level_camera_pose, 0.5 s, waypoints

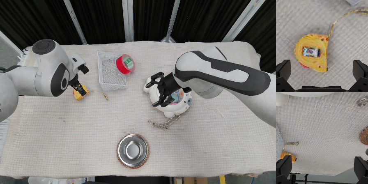R 53 706 270, -69 70 -20, 28 0 -96, 85. L -299 749 330, -2 100 1, 70 3 -71, 85. Camera 850, -1 93 38, 100 1 0
R513677317431570480528500404085 L425687332498600501570503429085

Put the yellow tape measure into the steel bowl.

L420688336500600500567500426085
